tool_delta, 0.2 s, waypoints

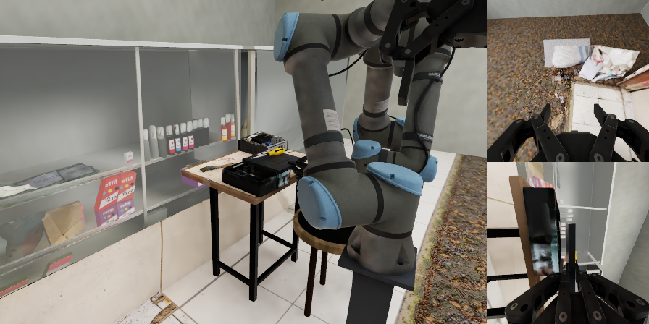R 181 384 1031, -71 -5 71, 4 -100 -3, 13. L 189 41 257, -25 87 -42, -84 1 53, 87. Camera 469, 0 34 94, 100 0 0

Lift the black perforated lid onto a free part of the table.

R399501510501500500487 L500500500500500500500
